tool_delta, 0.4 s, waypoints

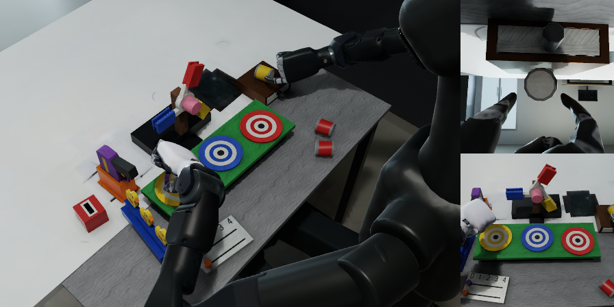R 125 960 1061, -67 44 60, -66 2 -75, 52, tips 13 89 171, 12 156 187, -2 93 119, -22 96 123, -41 100 123. L -138 906 647, -32 95 1, -1 -2 100, 29, tips 31 105 165, 32 157 173, 30 105 106, 50 108 102, 68 113 99. Camera 1036, 0 78 62, 100 0 0

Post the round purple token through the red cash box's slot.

R500500500500500500506t500501500i500500500 L556467494504486469484
